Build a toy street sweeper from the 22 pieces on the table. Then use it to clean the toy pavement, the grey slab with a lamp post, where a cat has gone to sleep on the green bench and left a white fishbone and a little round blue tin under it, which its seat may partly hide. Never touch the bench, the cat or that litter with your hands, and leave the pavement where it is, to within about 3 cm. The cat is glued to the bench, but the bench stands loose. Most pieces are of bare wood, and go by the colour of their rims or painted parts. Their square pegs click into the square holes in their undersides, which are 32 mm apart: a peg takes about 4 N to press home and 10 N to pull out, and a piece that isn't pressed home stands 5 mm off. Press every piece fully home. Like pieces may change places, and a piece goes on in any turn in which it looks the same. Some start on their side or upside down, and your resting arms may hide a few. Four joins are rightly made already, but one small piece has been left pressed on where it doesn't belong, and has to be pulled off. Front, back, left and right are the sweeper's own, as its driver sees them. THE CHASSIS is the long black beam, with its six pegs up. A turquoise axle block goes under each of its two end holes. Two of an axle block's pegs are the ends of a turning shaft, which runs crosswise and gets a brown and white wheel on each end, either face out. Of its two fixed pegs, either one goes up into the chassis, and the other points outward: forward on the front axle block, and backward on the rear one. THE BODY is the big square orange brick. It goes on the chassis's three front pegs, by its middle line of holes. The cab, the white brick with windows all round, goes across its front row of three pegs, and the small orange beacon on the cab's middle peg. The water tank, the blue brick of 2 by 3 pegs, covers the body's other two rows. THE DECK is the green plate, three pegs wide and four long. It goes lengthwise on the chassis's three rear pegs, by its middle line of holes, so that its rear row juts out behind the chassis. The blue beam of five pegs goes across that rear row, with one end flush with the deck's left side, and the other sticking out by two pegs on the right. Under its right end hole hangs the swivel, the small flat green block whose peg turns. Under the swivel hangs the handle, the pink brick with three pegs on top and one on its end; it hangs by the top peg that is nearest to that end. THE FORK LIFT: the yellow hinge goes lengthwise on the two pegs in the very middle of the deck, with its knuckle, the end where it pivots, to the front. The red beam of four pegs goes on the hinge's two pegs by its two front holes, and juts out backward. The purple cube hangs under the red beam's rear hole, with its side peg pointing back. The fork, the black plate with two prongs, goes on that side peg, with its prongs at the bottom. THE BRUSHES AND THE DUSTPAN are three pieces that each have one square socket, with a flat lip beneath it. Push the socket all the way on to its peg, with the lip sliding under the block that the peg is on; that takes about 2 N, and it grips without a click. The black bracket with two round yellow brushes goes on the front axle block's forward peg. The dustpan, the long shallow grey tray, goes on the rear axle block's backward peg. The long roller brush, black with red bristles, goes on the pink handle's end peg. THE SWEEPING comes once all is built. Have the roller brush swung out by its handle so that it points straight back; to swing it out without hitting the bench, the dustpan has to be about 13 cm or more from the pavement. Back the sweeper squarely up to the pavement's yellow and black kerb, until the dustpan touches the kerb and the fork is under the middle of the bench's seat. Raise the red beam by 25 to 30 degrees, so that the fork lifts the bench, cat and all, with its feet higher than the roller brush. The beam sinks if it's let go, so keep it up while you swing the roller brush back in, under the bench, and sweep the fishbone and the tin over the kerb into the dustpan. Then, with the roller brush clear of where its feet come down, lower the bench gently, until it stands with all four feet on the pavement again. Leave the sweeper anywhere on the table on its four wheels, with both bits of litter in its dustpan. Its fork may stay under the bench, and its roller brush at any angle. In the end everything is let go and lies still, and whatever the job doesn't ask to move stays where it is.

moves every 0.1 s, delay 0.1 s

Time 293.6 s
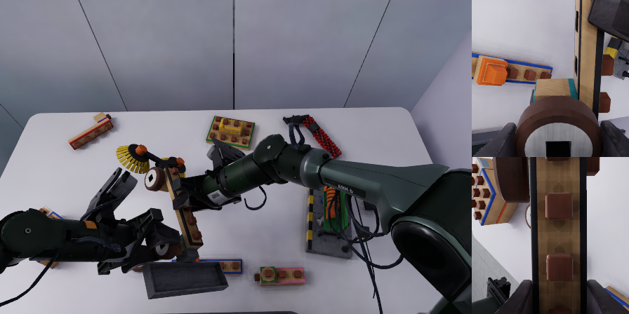C557 R471644307425565491563575520031 L471639283561577520568436537051

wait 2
L501502501
L502503501
L502503501
L502502501
L503502500
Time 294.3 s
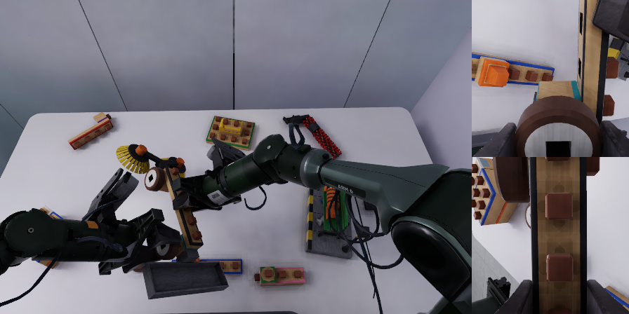C557 R471644307425565491563575520031 L471640283561577520568437537051

L503502500
L503502500
L503502500
L502502500
L502501501
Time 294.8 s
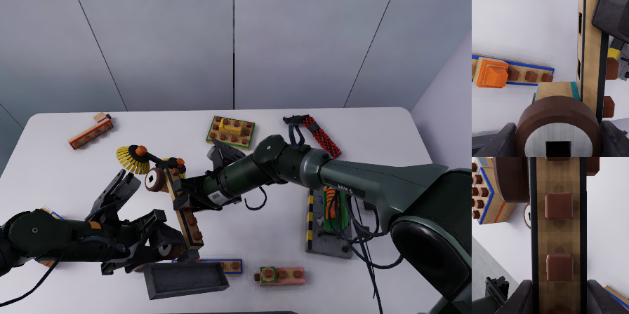C557 R471645307425566491563575520031 L472640283561577519568437537051

R499498501
R499498500
R499498500
R499498500
R499498500
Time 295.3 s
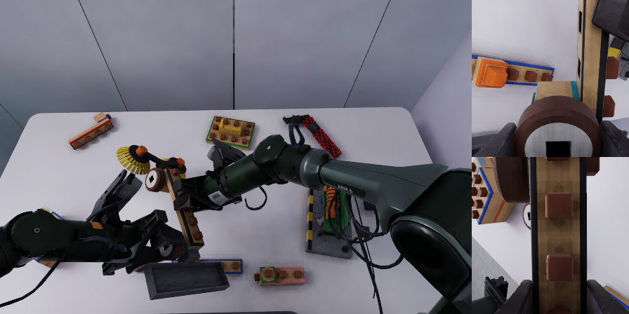C557 R471645307425566491563575520031 L472641283561577519568437537051

R499498500
hold
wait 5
R496493498499500502490 L502504500
R493488496497500504490 L505509500499500499490
R492484494496500505490 L504509498
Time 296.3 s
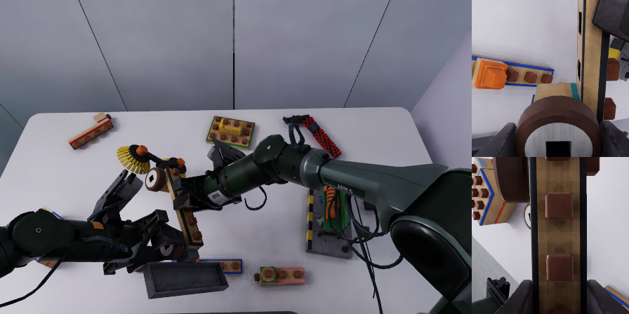C557 R471644307425566491563575520031 L473641284561577520568436537051

R490481492495500506490 L502509496500499499490
R490481492494500506490 L500506496499500499490
R490482492494500506490 L500505496497502499490
R490482491494500506490 L499505496496503501490
R490483491494500505490 L500504496495502503490
